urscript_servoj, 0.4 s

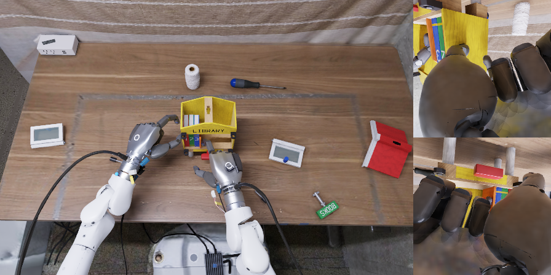R joints -77 -6 -29 -113 -79 -20 -4, 485 35 92, 50 49 -71, -86 36 -36, 67, tips -42 -127 236, -42 -204 237, -14 -149 134, 6 -152 126, 27 -156 120. L joints 59 31 17 -87 38 -24 22, 562 110 136, 45 -75 -48, 87 24 44, 31, tips -42 146 232, -42 184 232, -9 137 133, 10 139 129, 36 142 125. Camera 108 25 1037, 43 -1 -90, -1 -100 0
servoj([-1.3365, -0.1110, -0.5124, -1.9643, -1.3804, -0.3483, -0.0630]) # right
rq_move(74) # right
set_thumb([-0.042, -0.127, 0.236]) # right
set_index([-0.042, -0.204, 0.237]) # right
set_middle([-0.014, -0.149, 0.134]) # right
set_ring([0.006, -0.152, 0.126]) # right
set_little([0.027, -0.156, 0.120]) # right
servoj([1.0270, 0.5427, 0.3002, -1.5199, 0.6704, -0.4120, 0.3770]) # left
rq_move(170) # left
set_thumb([-0.042, 0.146, 0.232]) # left
set_index([-0.042, 0.184, 0.232]) # left
set_middle([-0.009, 0.137, 0.133]) # left
set_ring([0.010, 0.139, 0.129]) # left
set_little([0.036, 0.142, 0.125]) # left

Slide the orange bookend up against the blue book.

servoj([-1.3416, -0.1282, -0.4997, -1.9768, -1.3633, -0.3340, -0.0577]) # right
rq_move(66) # right
set_index([-0.042, -0.203, 0.237]) # right
servoj([1.0270, 0.5426, 0.3013, -1.5193, 0.6712, -0.4150, 0.3774]) # left
rq_move(162) # left
set_middle([-0.009, 0.137, 0.132]) # left
